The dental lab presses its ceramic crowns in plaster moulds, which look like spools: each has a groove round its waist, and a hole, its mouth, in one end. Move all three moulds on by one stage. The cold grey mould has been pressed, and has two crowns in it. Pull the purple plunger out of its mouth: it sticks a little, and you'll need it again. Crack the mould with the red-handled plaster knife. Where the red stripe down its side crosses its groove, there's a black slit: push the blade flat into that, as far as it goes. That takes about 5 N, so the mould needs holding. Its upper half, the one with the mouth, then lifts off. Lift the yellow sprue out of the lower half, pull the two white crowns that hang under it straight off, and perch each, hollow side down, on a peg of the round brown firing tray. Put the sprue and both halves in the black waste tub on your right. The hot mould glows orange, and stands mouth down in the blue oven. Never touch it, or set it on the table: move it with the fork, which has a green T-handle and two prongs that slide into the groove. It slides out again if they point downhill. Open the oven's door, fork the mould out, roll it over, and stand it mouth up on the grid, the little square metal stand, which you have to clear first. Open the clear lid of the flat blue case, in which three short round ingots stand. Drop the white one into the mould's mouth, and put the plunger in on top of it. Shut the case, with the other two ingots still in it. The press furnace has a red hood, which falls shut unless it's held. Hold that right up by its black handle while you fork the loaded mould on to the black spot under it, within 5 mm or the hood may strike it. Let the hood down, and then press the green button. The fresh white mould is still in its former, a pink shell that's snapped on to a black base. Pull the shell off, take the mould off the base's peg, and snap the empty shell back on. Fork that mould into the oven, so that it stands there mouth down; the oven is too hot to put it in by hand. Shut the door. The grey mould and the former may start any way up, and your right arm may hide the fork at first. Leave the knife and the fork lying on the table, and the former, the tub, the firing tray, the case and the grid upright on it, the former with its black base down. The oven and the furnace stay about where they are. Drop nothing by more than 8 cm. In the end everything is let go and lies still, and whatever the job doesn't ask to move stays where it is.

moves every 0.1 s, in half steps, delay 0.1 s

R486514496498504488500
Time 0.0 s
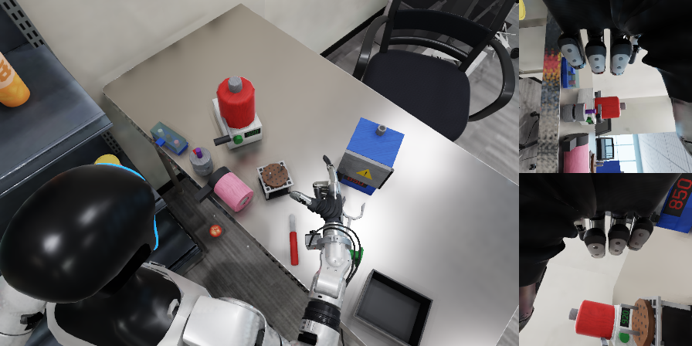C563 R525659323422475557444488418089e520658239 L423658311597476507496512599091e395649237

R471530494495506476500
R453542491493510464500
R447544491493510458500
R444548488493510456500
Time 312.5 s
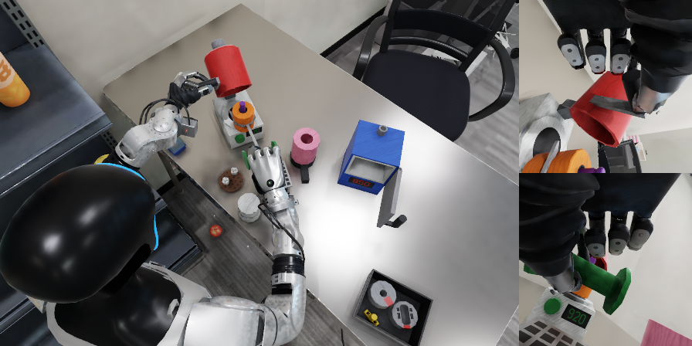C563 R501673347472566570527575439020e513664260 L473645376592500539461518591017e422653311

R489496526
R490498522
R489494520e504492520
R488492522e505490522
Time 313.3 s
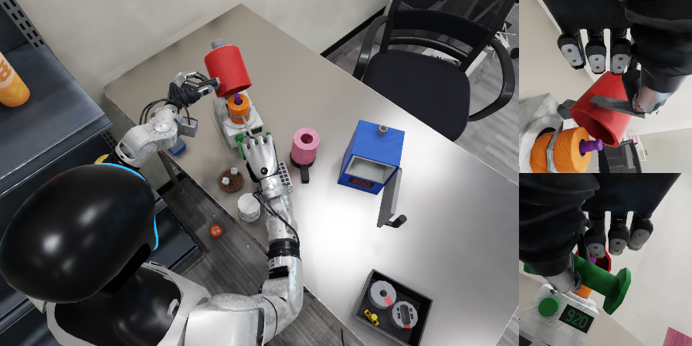C563 R498674353473568568527573438020e513662267 L473645376592500539461518591017e422653311

R493490511
R494490508
R494490508
R494490508
R494490506
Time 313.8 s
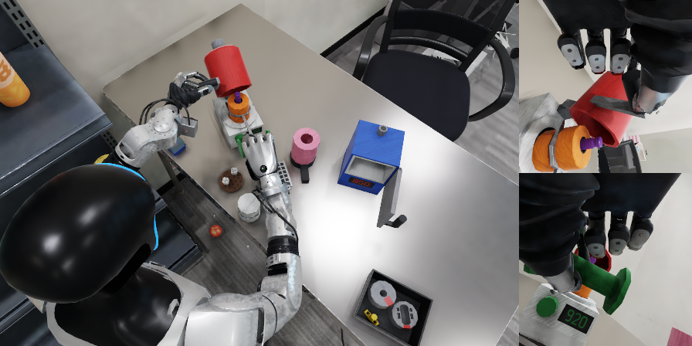C563 R498674354473568568527573438020e512662268 L473645376592500539461518591017e422653311

R495492504
R497492503
R499494502
R499494502
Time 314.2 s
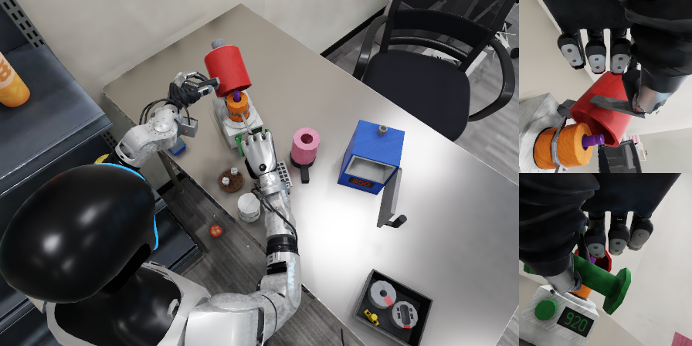C563 R498673354473568569527574438020e512662269 L473645376592500539461518591017e422653311

hold
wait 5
R500504500
R502508501
R502512501
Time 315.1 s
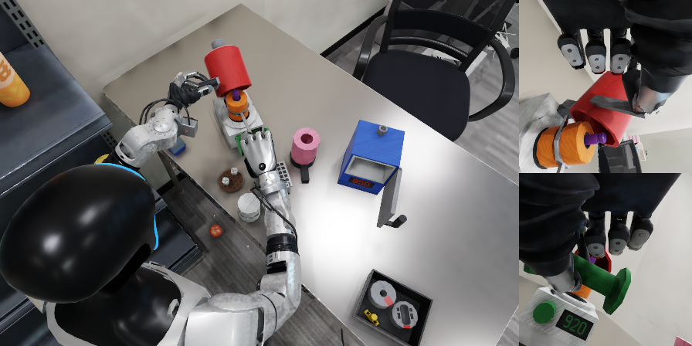C563 R497673355472567569527574439020e512662269 L473645376592500539461518591017e422653311

R504516501
R502516501
R502514499
R500512500
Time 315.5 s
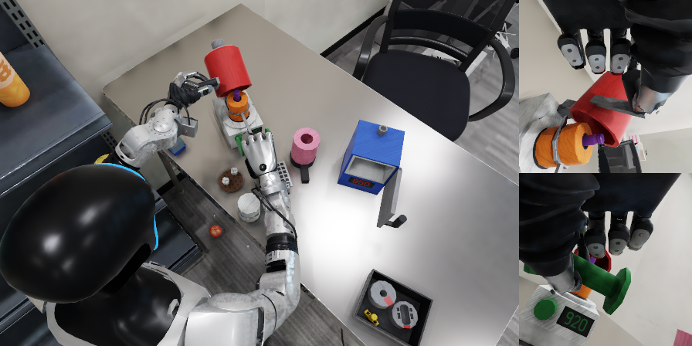C563 R498674355472566569526575439020e512662269 L473645376592500539461518591017e422653311

R502508499
R500508500
R499506498
R501506498
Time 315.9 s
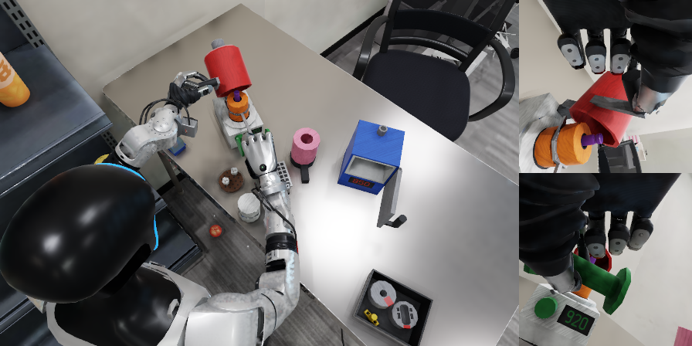C563 R498674355472566569526575439020e511662270 L473645376592500539461518591017e422653311

R499506498
R499506498
R501506498
R502504499
